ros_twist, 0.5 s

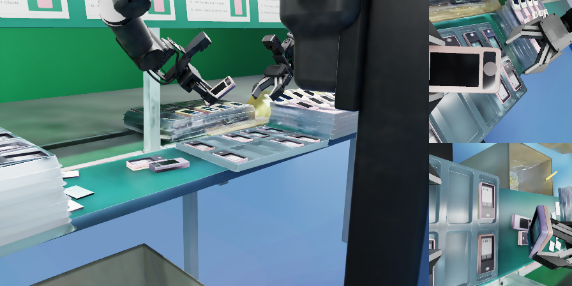R 272 -94 171, -1 75 -66, 100 -2 -5, 72. L 326 93 189, -16 -78 -61, -83 44 -35, 53. Camera -628 980 384, 70 -66 -26, -69 -73 0

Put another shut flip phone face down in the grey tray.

right_twist: {linear: {x: 0.019, y: 0.023, z: 0.028}, angular: {x: 0.35, y: -0.53, z: 0.37}}
right_gripper: {position: 0.072}
left_twist: {linear: {x: 0.009, y: -0.085, z: 0.018}, angular: {x: -0.54, y: -0.41, z: -0.25}}
left_gripper: {position: 0.038}
